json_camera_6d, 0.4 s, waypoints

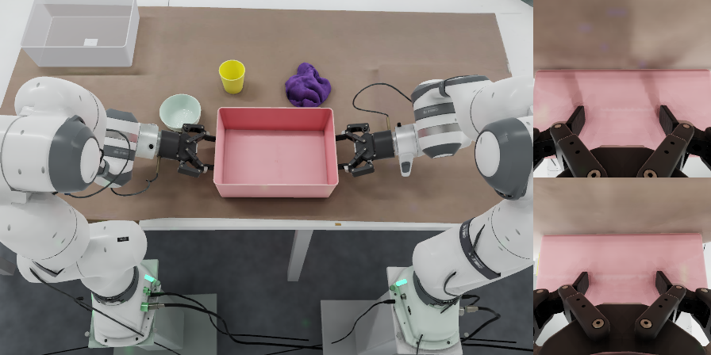R 181 -67 1222, -95 14 29, -1 89 -46, 88. L -133 -65 1225, 93 16 32, 0 -90 44, 88. Camera 1121, 1 -45 -89
{"right": {"position": [0.181, -0.067, 1.222], "rotation": [0.327, 0.434, 0.839, -0.010, 0.890, -0.456], "gripper": 0.088}, "left": {"position": [-0.133, -0.065, 1.225], "rotation": [-0.360, 0.413, 0.836, -0.003, -0.897, 0.442], "gripper": 0.088}}

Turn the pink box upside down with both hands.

{"right": {"position": [0.163, -0.060, 1.217], "rotation": [0.319, 0.412, 0.854, 0.041, 0.894, -0.446], "gripper": 0.088}, "left": {"position": [-0.113, -0.060, 1.218], "rotation": [-0.336, 0.407, 0.850, 0.049, -0.893, 0.447], "gripper": 0.088}}
